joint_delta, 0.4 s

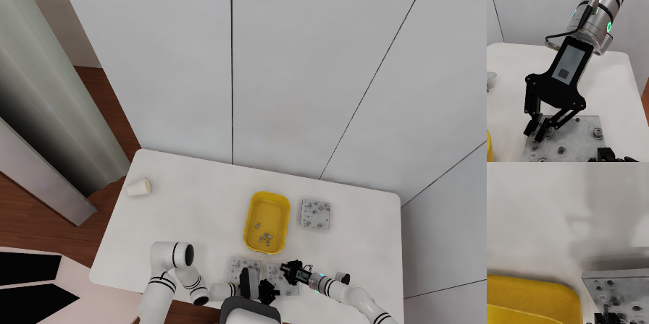R joints 10 78 40 86 118 -23 -105, 299 -133 61, 36 65 -67, -93 24 -26, 9. L joints -76 -112 32 -82 60 46 28, 210 -112 54, 14 -80 -58, -98 -17 0, 0. Camera 47 24 1359, 46 3 -89, 11 -99 2

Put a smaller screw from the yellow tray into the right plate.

R497504503494502496494491 L499499501501497496499500
